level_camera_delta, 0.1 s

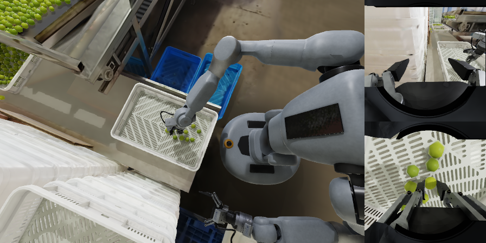R -31 1071 203, -11 99 -3, -12 1 99, 29. L 60 824 -185, -91 29 31, 32 -1 95, 98. Camera 1103, 0 97 24, 100 0 0

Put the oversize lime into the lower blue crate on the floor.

R502460499499500501490
